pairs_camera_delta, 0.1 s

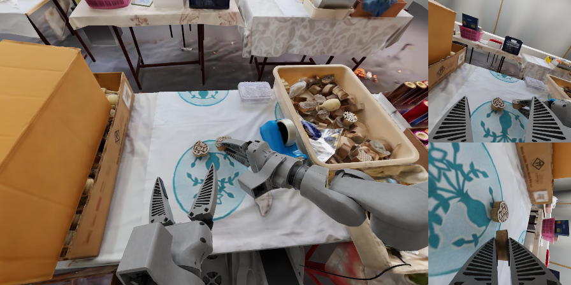R 40 13 555, -59 -26 76, -34 -78 -53, 22. L -63 75 373, -5 -62 78, 95 -26 -15, 119. Camera 542, 4 -51 -86

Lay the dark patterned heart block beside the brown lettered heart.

R: position x=-3 y=+3 z=+4 rotation rx=+0.6 ry=-0.5 rz=+0.2 grip=-22
